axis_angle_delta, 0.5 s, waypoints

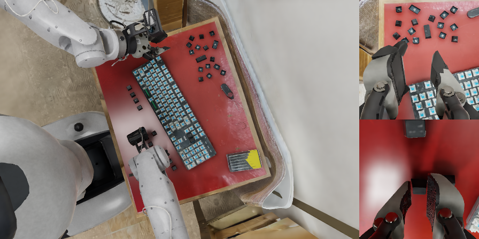R 285 -77 18, 2 0 -100, 99 12 2, 16. L 460 248 212, 82 -11 -57, -12 -99 1, 23. Camera 383 -48 1068, 3 7 -100, 92 -40 0

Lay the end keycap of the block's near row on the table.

right position: -0.3 0.0 -0.2; rotation: -0.05 0.67 0.74 0.3; gripper: 1.9
left position: 0.0 0.0 0.0; rotation: -0.50 -0.78 0.37 0.1; gripper: 2.3
